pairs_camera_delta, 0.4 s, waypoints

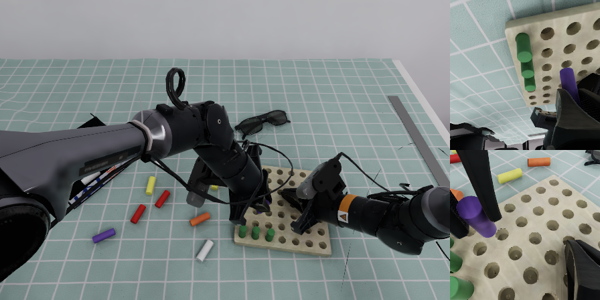R 131 93 608, -62 -10 78, 69 -55 47, 0. L 69 96 535, 47 60 65, 25 -80 55, 12. Camera 554, 2 -63 -78

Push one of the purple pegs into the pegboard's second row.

R: position x=+1 y=+4 z=+2 rotation rx=-1.2 ry=+0.7 rz=-0.7 | L: position x=+7 y=+14 z=+3 rotation rx=-1.6 ry=+0.3 rz=-0.4 grip=-12
